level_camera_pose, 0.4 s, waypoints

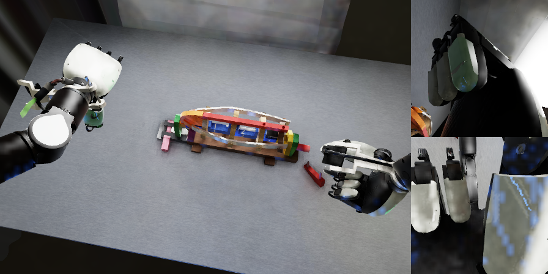R 252 627 224, -33 53 78, -26 -85 47, 41, tips 38 106 69, 42 42 79, 24 77 -1, 40 74 -13, 55 71 -26. L -227 612 368, 6 99 16, 25 -17 95, 88, tips 14 -131 84, 17 -18 93, 15 -74 14, 32 -73 3, 49 -72 -7. Camera 750, 0 92 40, 100 0 0
R563657306467553578474415547041t500500500i500500500m500500500r500500500l500500500 L443653342506599516525483595088t500500500i500500500m500500500r500500500l500500500

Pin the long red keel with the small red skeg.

R564662305457566562430433523031t500497500i500503499 L443653342506599516525483595094
